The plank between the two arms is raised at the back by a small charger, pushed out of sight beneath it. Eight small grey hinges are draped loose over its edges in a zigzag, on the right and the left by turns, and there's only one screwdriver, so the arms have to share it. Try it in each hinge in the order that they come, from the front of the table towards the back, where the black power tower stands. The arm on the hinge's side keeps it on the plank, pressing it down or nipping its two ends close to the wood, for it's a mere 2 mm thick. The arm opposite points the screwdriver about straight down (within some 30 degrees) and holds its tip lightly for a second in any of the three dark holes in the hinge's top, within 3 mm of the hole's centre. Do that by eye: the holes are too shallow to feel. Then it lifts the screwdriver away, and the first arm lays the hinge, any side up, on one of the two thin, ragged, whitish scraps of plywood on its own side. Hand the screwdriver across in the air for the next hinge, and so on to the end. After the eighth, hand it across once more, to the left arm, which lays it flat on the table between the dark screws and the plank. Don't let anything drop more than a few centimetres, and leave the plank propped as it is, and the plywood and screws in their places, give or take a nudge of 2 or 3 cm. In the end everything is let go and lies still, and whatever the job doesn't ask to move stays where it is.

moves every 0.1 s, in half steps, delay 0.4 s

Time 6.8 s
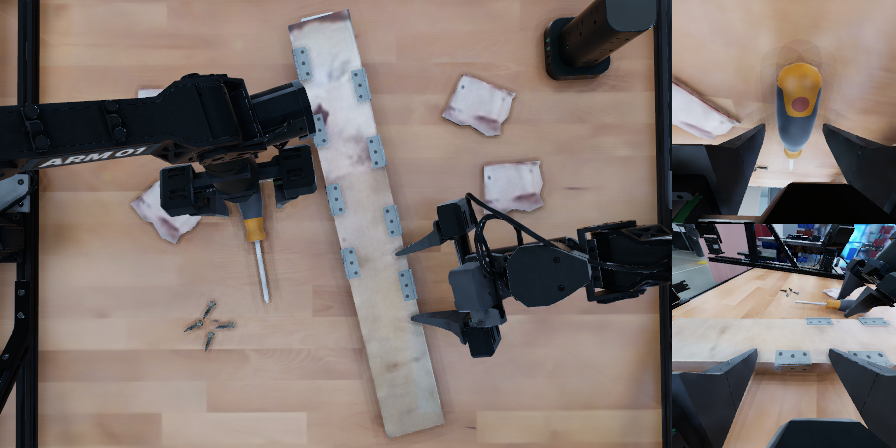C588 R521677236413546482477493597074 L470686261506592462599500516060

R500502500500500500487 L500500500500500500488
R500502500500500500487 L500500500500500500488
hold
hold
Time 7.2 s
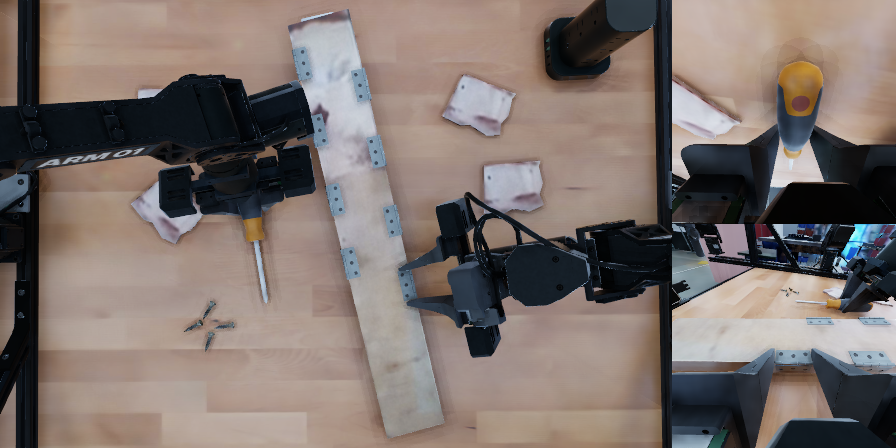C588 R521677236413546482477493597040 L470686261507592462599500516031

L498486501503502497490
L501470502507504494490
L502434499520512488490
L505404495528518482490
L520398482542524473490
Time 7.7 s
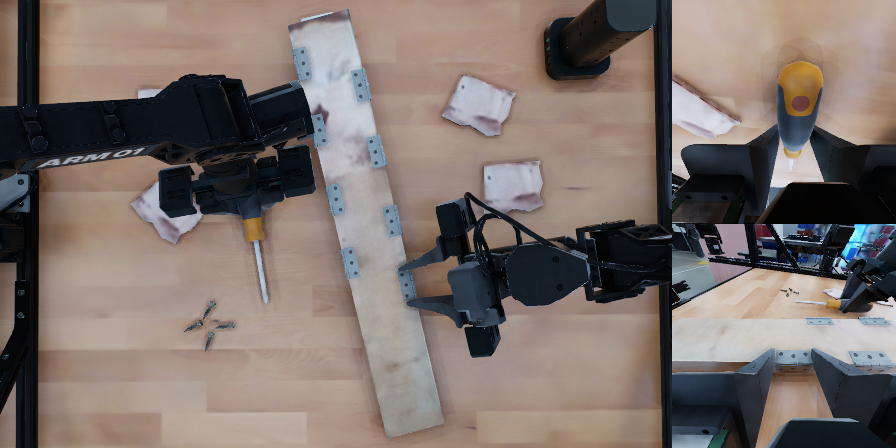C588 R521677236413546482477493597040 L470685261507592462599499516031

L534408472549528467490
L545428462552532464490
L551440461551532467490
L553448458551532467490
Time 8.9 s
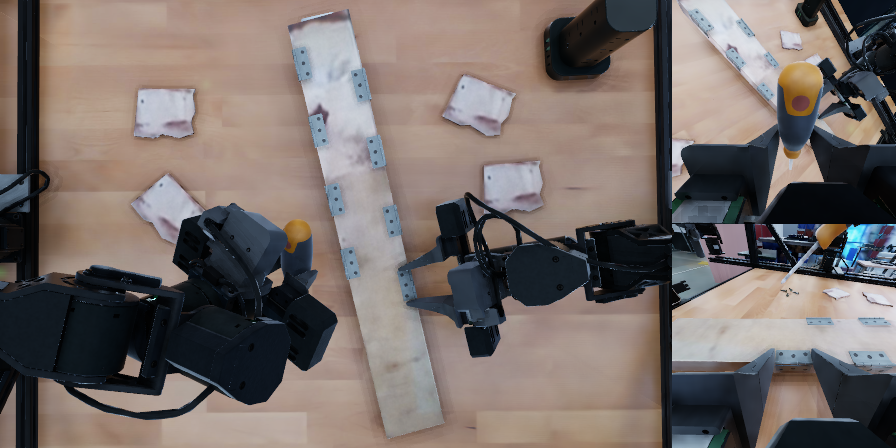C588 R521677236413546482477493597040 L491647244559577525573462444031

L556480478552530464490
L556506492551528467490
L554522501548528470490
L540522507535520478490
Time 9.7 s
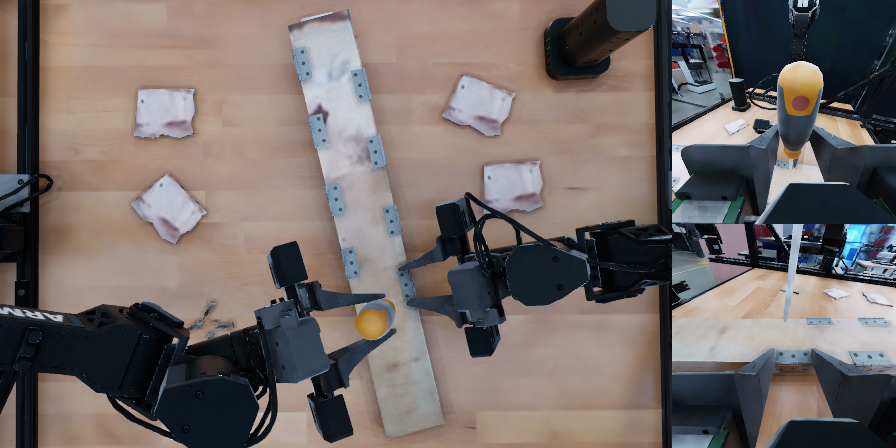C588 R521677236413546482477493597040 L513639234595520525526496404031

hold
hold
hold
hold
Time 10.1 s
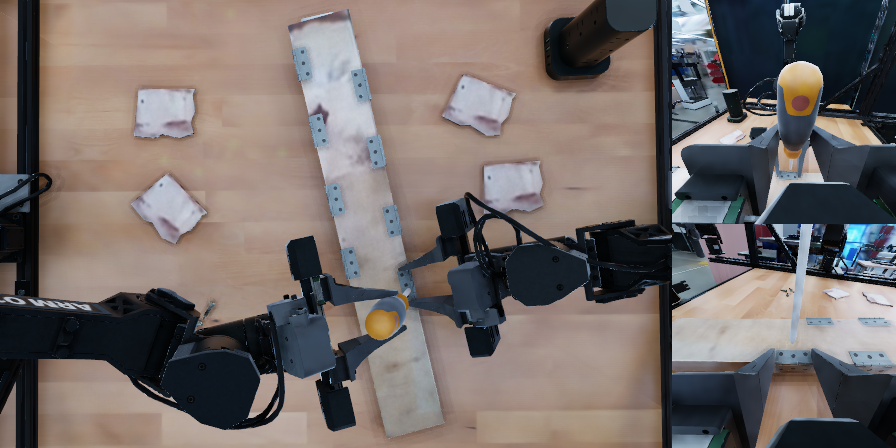C588 R521677236413546482477493597040 L515640234597514521522501402031

hold
L499508502
L499518504
L499526504
L499526502
L498520501
L501516502
L500510500
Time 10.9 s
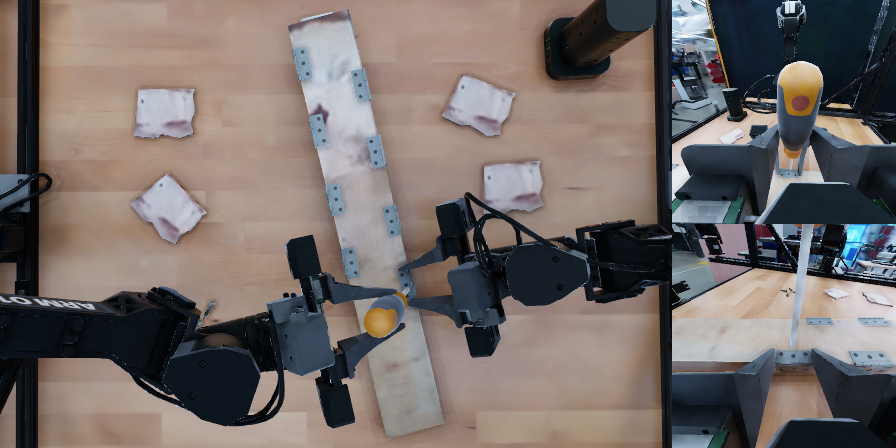C588 R521677236413546482477493597040 L515643235597514522522501402031

hold
hold
L499504498
L499504498
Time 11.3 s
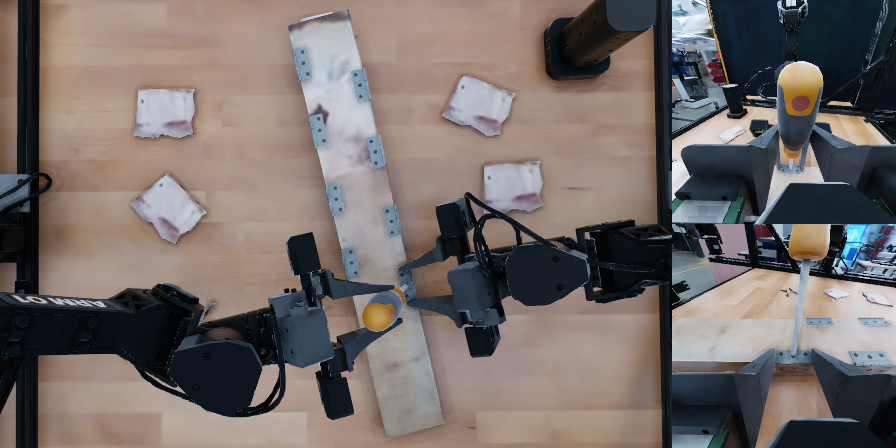C588 R521677236413546482477493597040 L515646235597513522522500402031

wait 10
L498488501
L496476501
L495458504499500504490
L494440510499500504490
R507488502 L493446527496500514490
R513474502 L493460541493500525490
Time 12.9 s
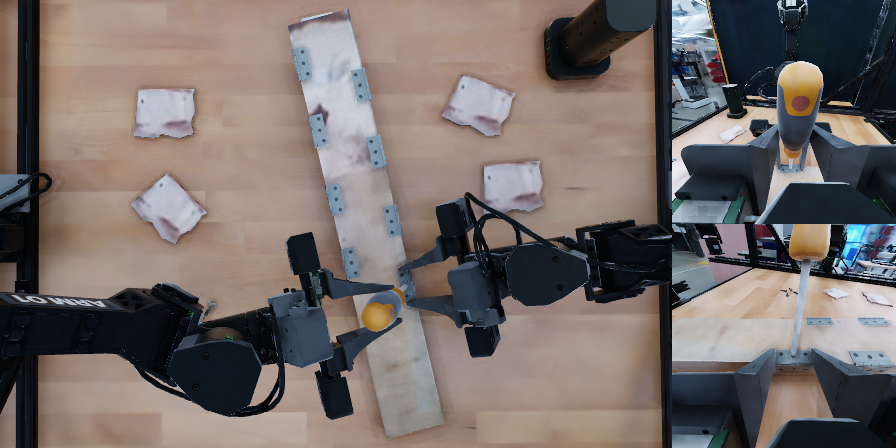C588 R521677236413546482477493597040 L514646235597514522522501402031

R536472525501506487490 L494470543491500527490
R557476548501512475490 L493474540493500525490
R582496570501518460490 L496478528494500516490
R591506580500520454490 L497484520497500511490
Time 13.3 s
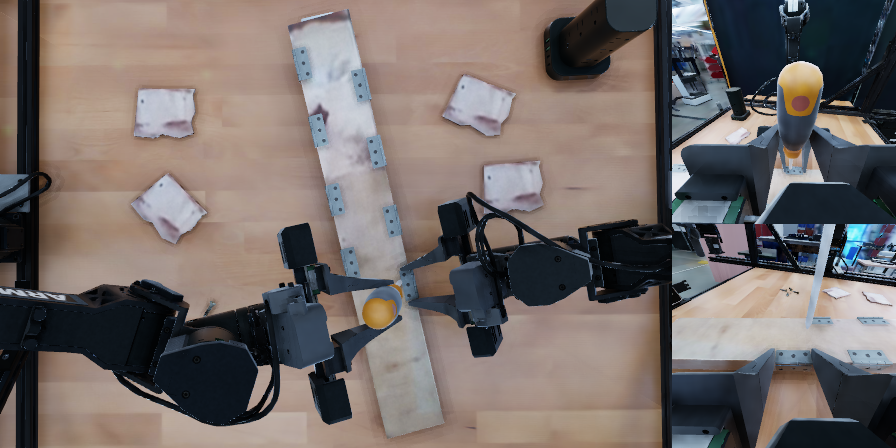C588 R522676236413547482477493597040 L513637239595522521522501402031

R592510584499520452490 L500490508
R594512583498520451490 L501492504
R592514582500520454490 L500492500
R589514581500520456490 L500492500
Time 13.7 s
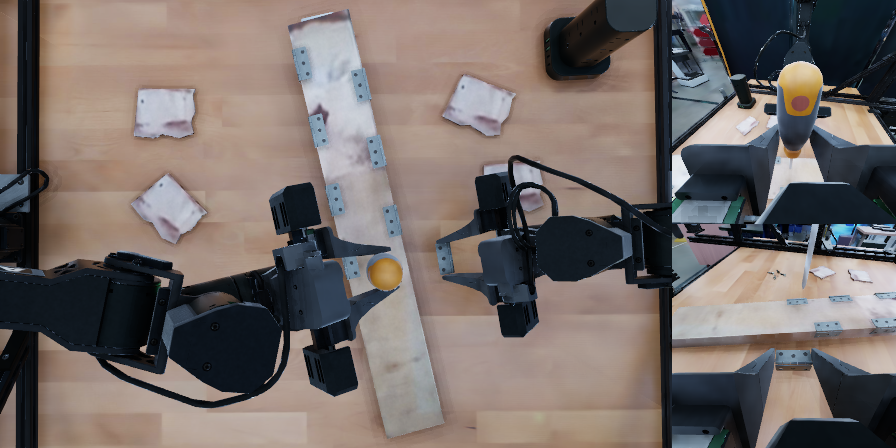C588 R535673247423563490485497599040 L512633246590539520522500402031

R560530558500512471490 L502494499
R535548536500506485490 L501494502
R513544515
R504530507
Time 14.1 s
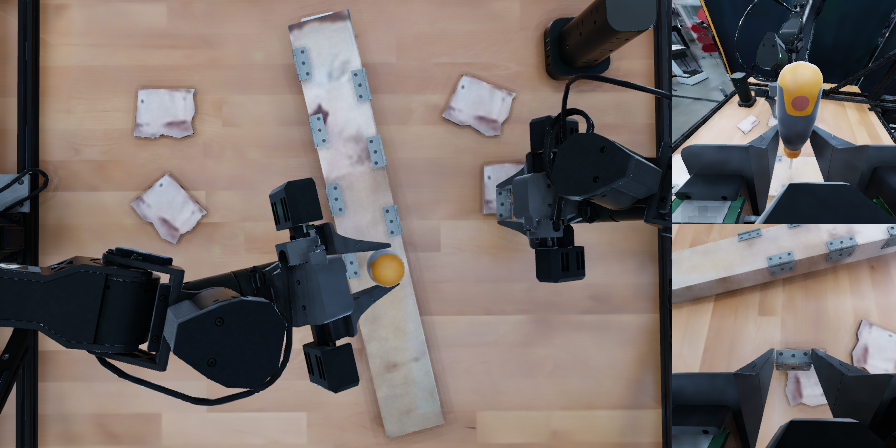C588 R554676264448586499499500600040 L512633246589540520521500402031

R498512501
hold
hold
hold
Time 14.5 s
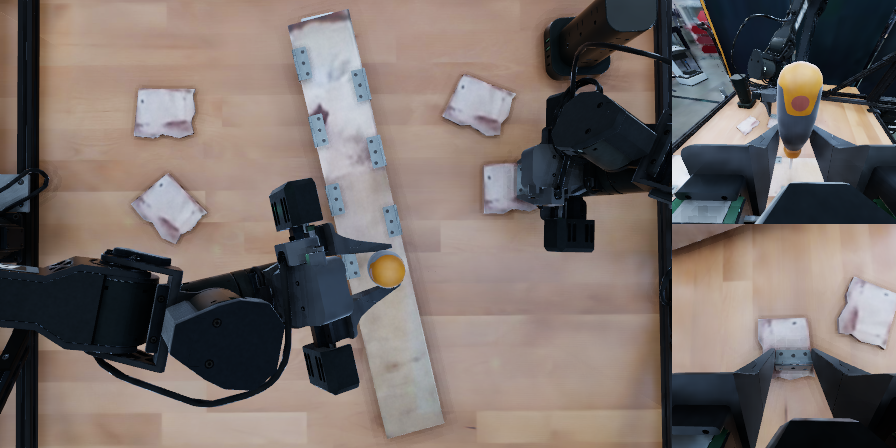C588 R561684271458591501504500600040 L512632246590540520521500402031

R500500500500500500525
R500500500500500500525
R500498500502500499519
hold
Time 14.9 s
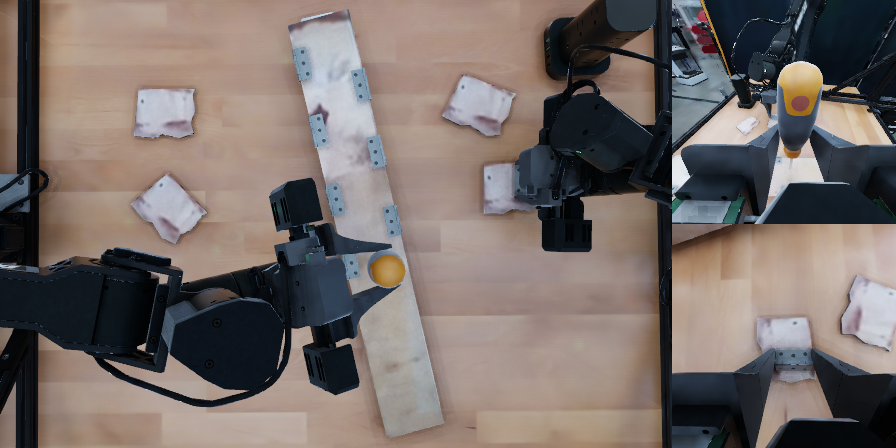C588 R561684271457590501503500600040 L512632246590540520521500402031

hold
hold
hold
R500484500
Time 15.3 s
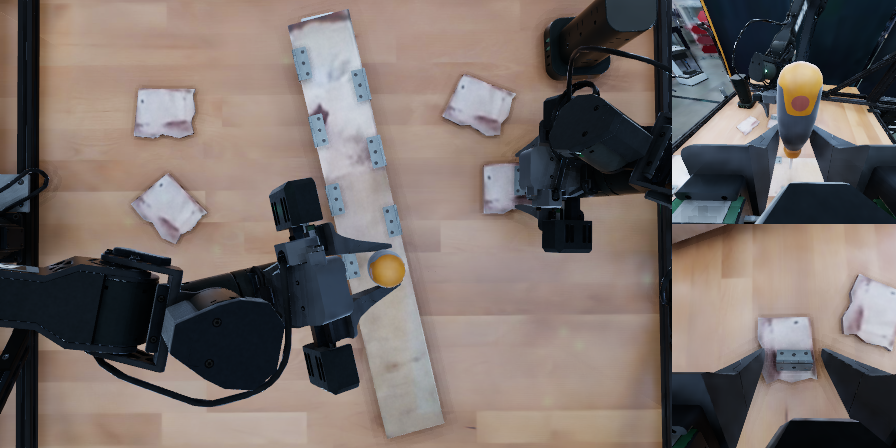C588 R561685270458591501503500600063 L512632246590540520521500402031

R500470500
R487438491498496509500
R475412484498494515500
R454394471497490528500
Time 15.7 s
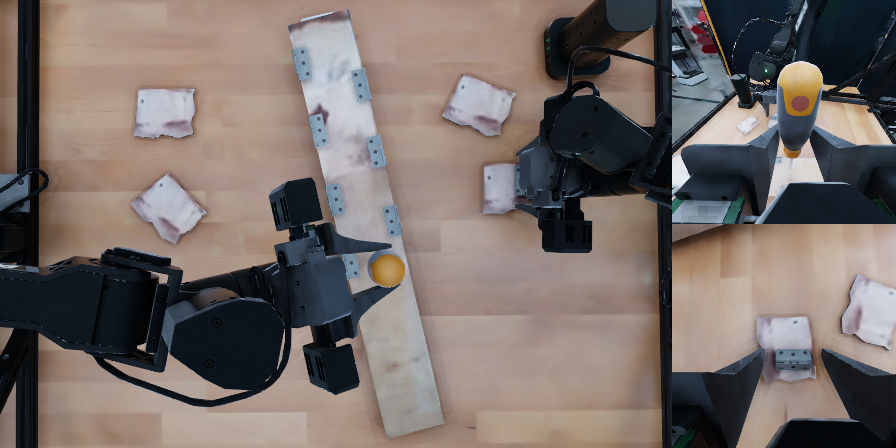C588 R561684271458591502503499600063 L512632246590540520521500402031

R440390463497488534500
R434390458496484538500
R434390458496484538500
R434390458496486538500
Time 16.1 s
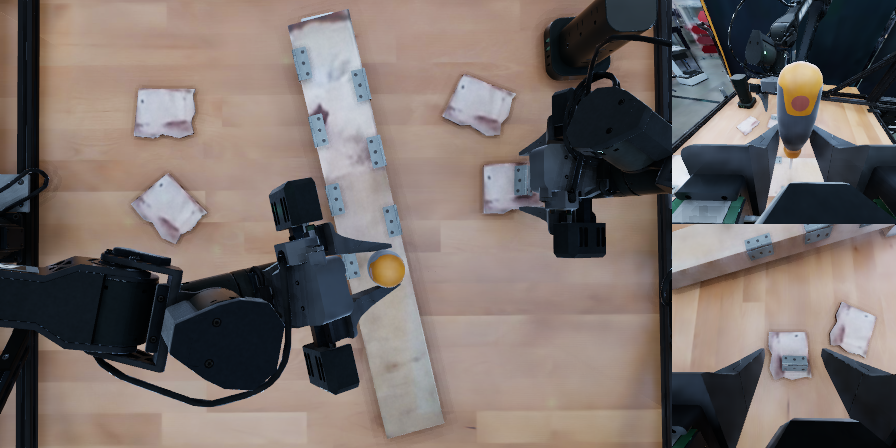C588 R557671268451587500500501600063 L512632246590540520521500402031

R434390458496486538500
R433390461496486537500
R432390459496484537500
R423414464496488530500
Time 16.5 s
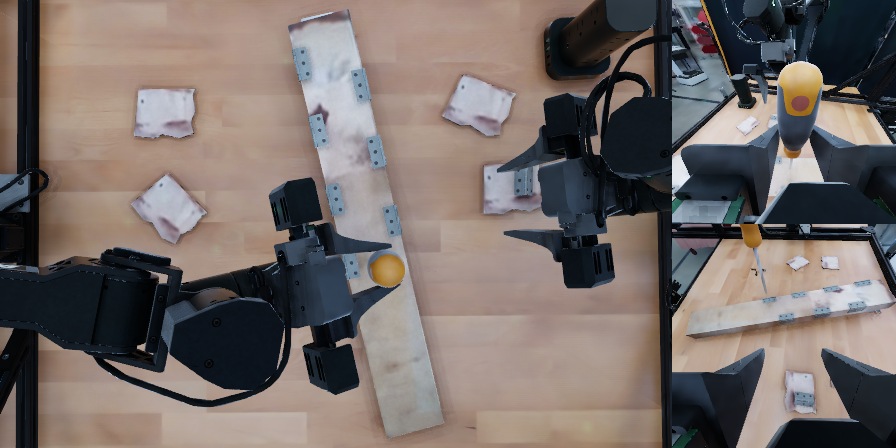C588 R544649260431571492490502599063 L512632246590540520521500402031

R414438466498492521500
R411470473498496509500
R415488478
R438502486
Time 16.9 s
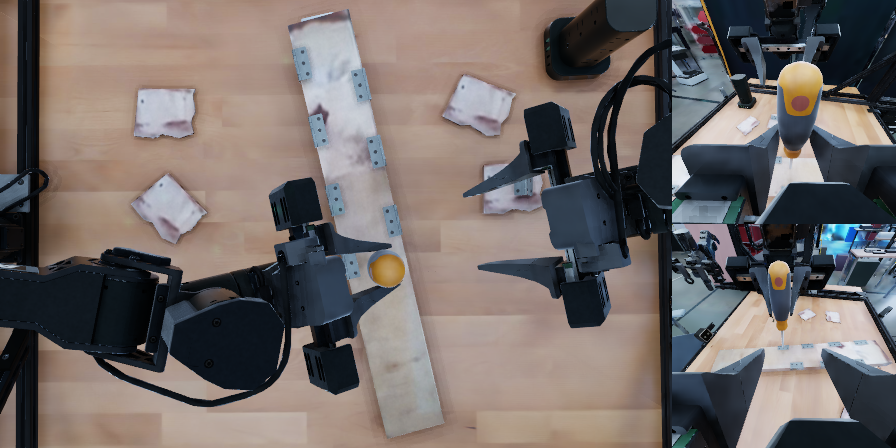C588 R530628252416551482480501598063 L512632246590540520521500402031

R458502491
R480500495
R493500498
hold
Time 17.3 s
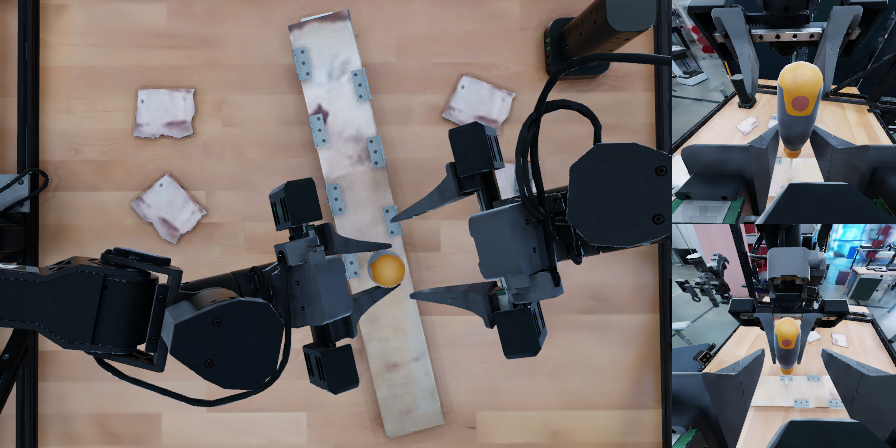C588 R513622247414546479477500597063 L512632246590540520521500402031

hold
hold
hold
R499500496500500500460
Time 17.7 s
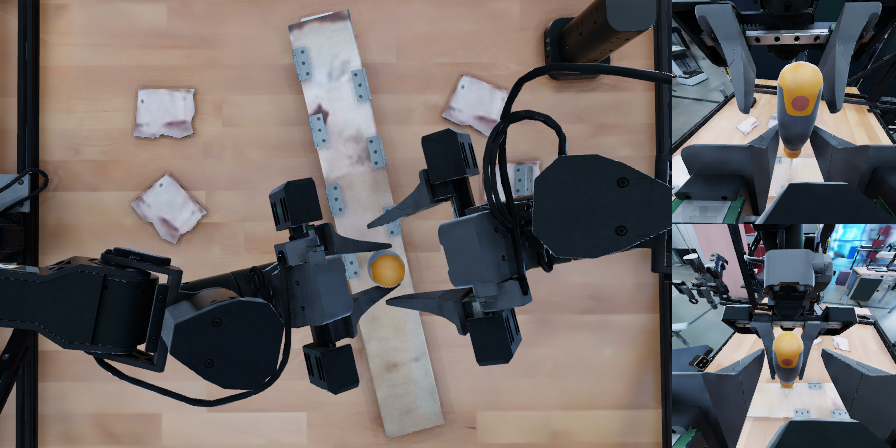C588 R509622246414546479477500597063 L512632246590540520521500402031

R499500490500500500460
R500500492500500500467
R501498496500500500486
R500500500500500500488
R500498500500500500488
R500500500500500500488
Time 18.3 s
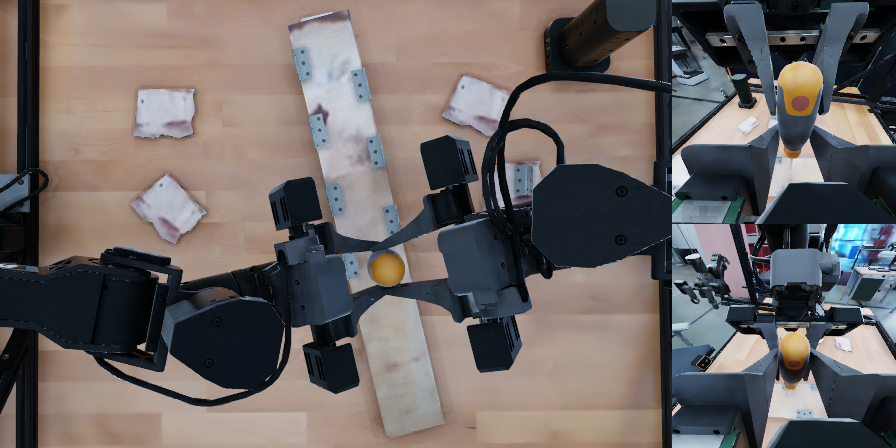C588 R509622245414546479476500597032 L512632246590540520521500402031

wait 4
L500500500500500500540
L500500500500500500540
L500500500500500500539
L500500500500500500520
L500500500500500500507
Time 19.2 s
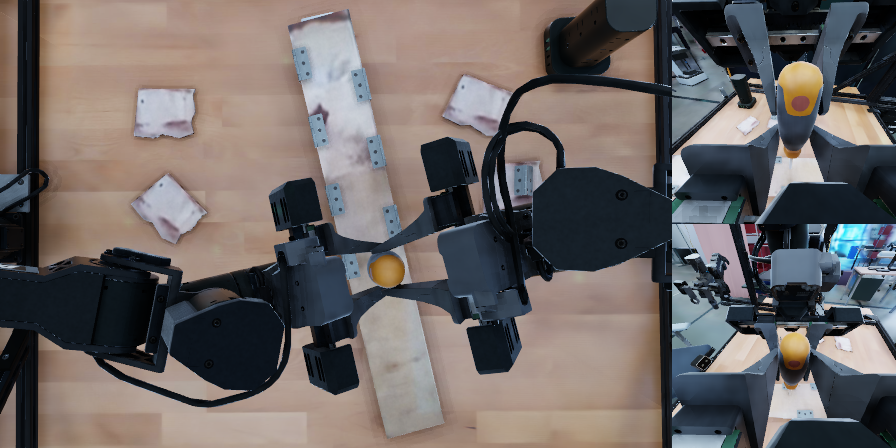C588 R509622245414546479476500597031 L512632246590540520521500402035

hold
hold
hold
L484502496
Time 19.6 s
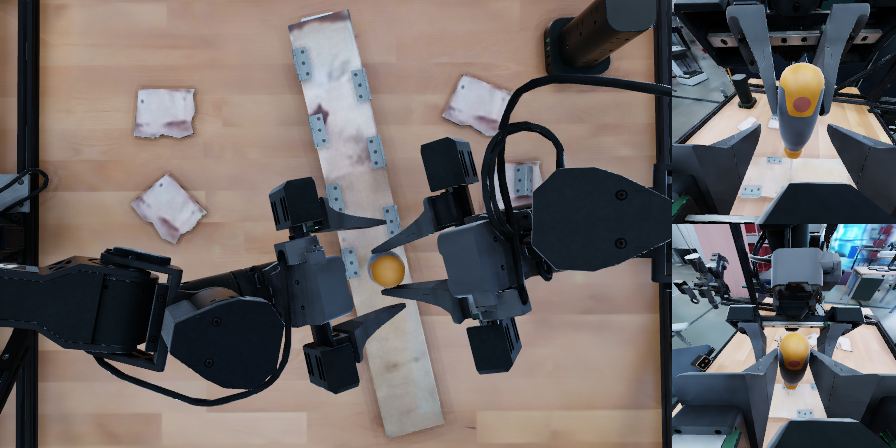C588 R509622245414546479476501597031 L512632246590540520522500402077

L471502492
L446522486
L431544482501500502500
L457590489502500508500
L496618499505500509500
L514634504505500511500
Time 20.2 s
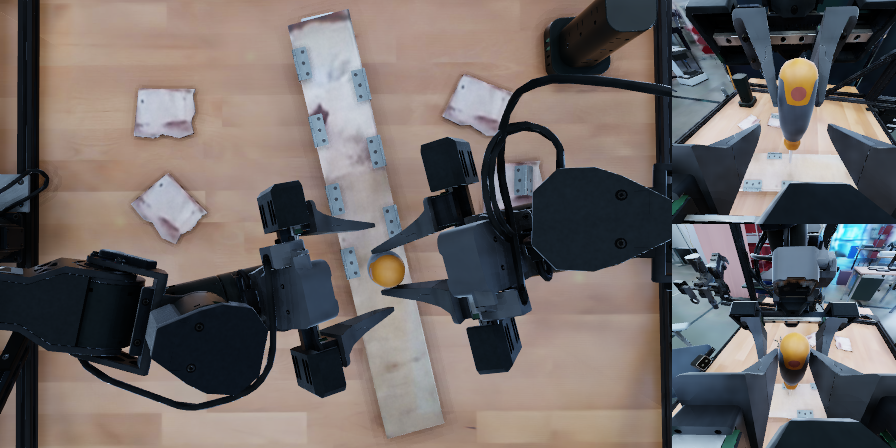C588 R509622245414546479476501597031 L508632245590539520521500402077

L513636502505500511500
R502502501499500504490 L513616501505500509500
R504506501500500506490 L509598502504500507500
R506514500497500511490 L506562500
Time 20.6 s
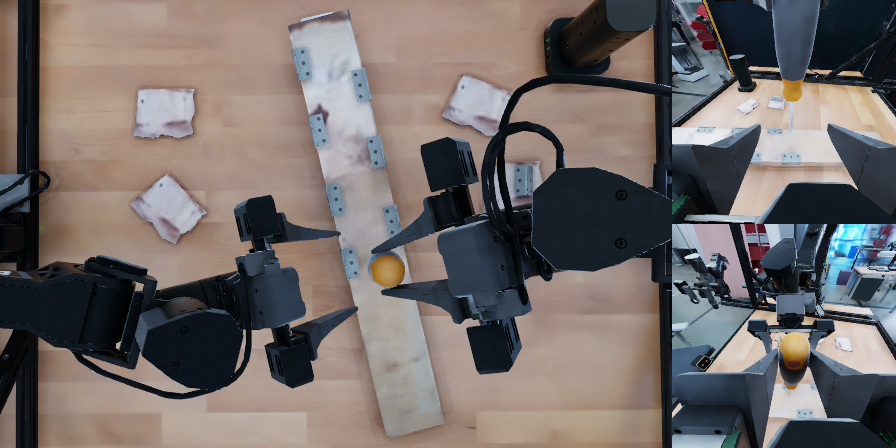C588 R509622245414546479476501597031 L502650244588543521522503402077

R509520502495500518490 L504538501
R511524501494500523490 L502516501
R513526502494500524490 L501506502
R513526502494500523490
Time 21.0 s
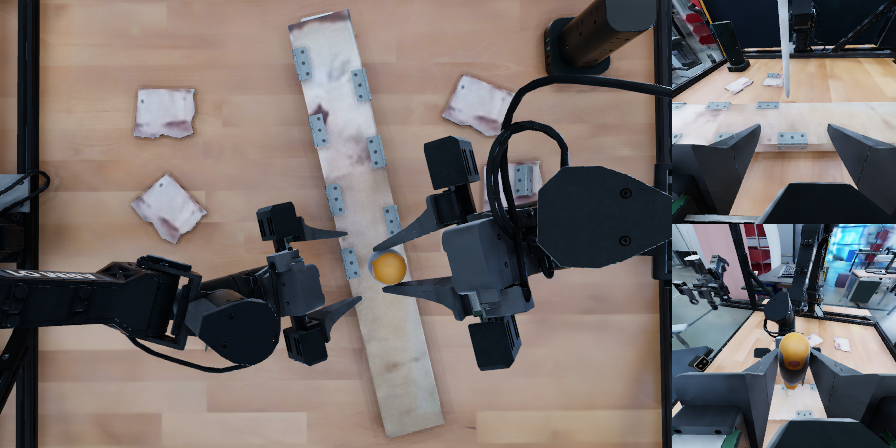C588 R510624245412543479477500597031 L504672244586547522521507402077

R513524502495498520490
R509514502496498516490
R506510500497500511490
R502504499
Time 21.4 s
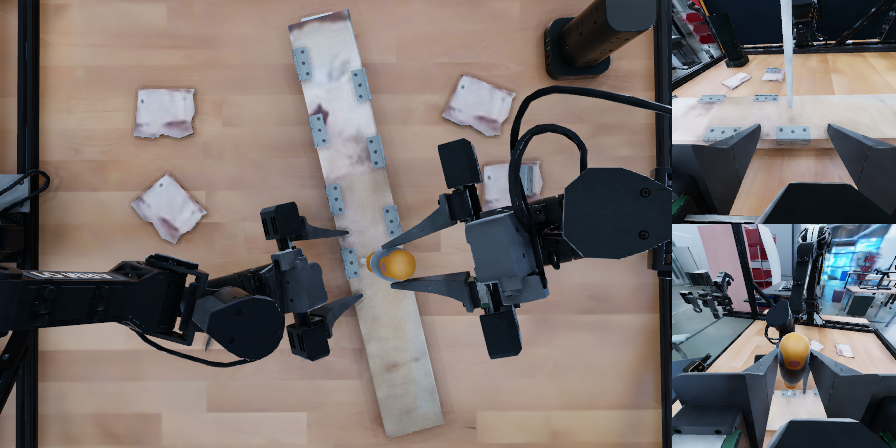C588 R512629245407529478477501597031 L504675244585547522521507403077

hold
hold
hold
L502504501
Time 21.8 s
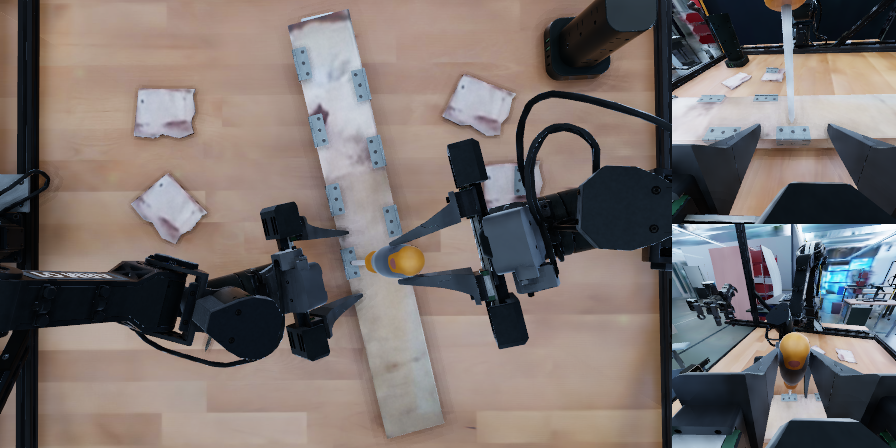C588 R513631246405519477477501597031 L504675244585547522521507403077

L504508505
L503506503
hold
hold
hold
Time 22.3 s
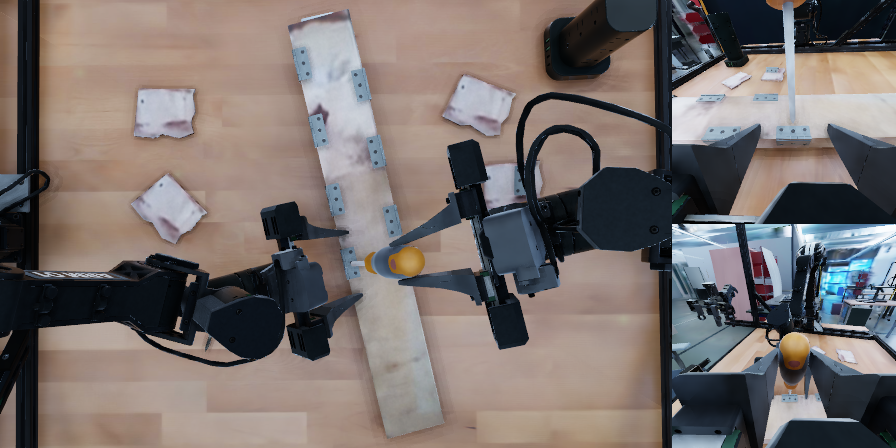C588 R513631246404518477477501597031 L504676244585547522521507403077

L500504500500500500460
L500508500500500500460
L499508498498500501461
L499504498500500500479
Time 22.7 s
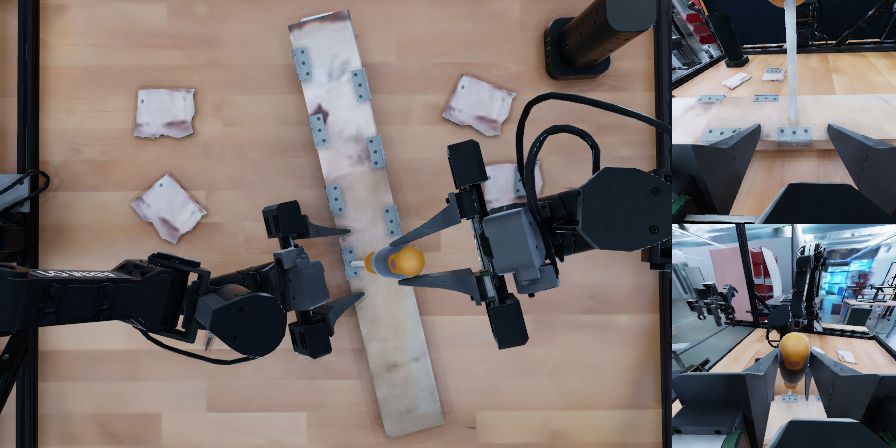C588 R513631246404518477477501597031 L505676245586547522521507402077

L498504499501500502487
L498504499501500502487
L498504499500500500487
L498504499
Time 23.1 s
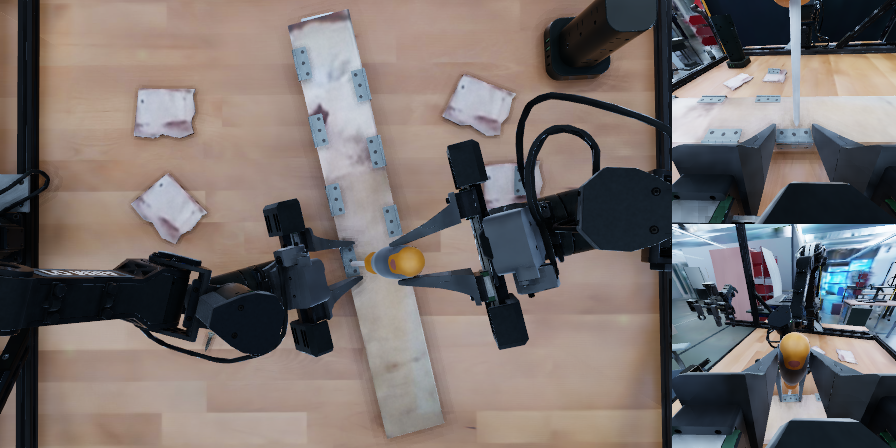C588 R513631246404518477477501597031 L505676245586546523522507403040

L498504499
hold
hold
R501510502
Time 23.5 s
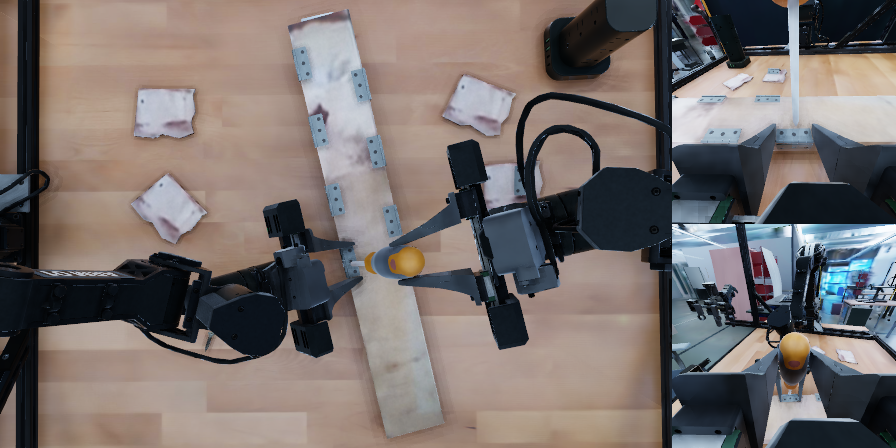C588 R513631246404518477477501597031 L505676245586546523522507403040

R499516502
R499520502
R499518502
R499516502
R498512501
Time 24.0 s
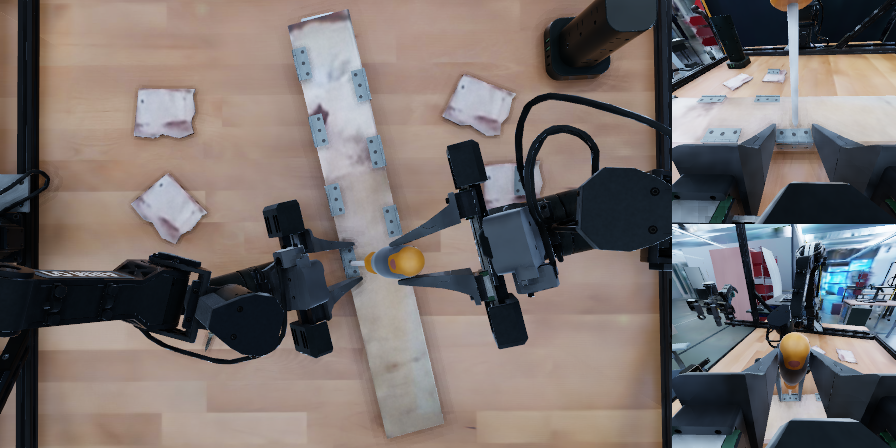C588 R513632246404518477477501597031 L505676245586545523522507403040

R500508500
hold
hold
hold
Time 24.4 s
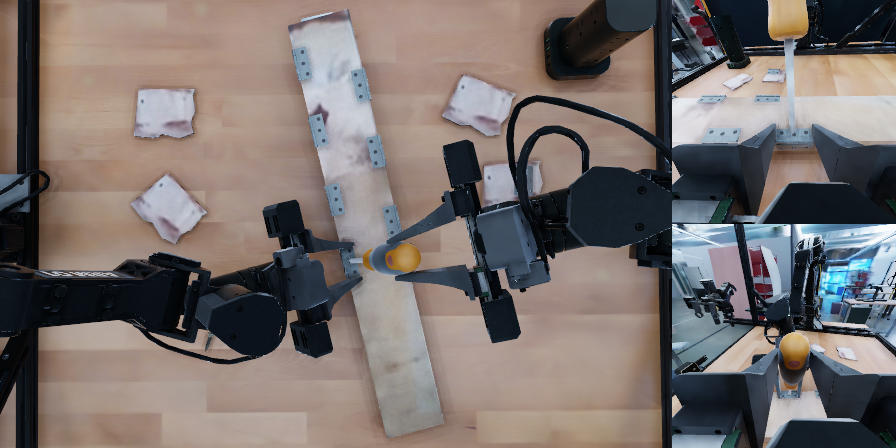C588 R513636246404518477477501597031 L505676245586545523522507403040

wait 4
R500494500
R500486500
R501488498
R501490498
R501496498
